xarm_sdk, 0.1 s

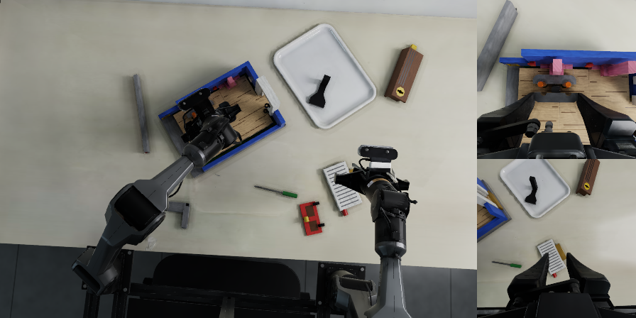R 281 -319 156, 40 0 -92, -2 -100 -1, 34. L 407 76 54, 34 22 -92, 57 -82 1, 79. Camera 127 -26 1315, 14 1 -99, 7 -100 0
right.set_servo_cartesian([280.8, -318.7, 155.8, -179.6, -23.7, -1.5])
right.set_gripper_position(286)
left.set_servo_cartesian([406.9, 76.3, 53.9, 179.1, -23.5, 34.8])
left.set_gripper_position(676)

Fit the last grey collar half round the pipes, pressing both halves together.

right.set_servo_cartesian([280.9, -318.5, 155.9, -179.7, -23.6, -1.4])
right.set_gripper_position(292)
left.set_servo_cartesian([411.3, 82.8, 49.2, 179.7, -23.2, 34.2])
left.set_gripper_position(332)
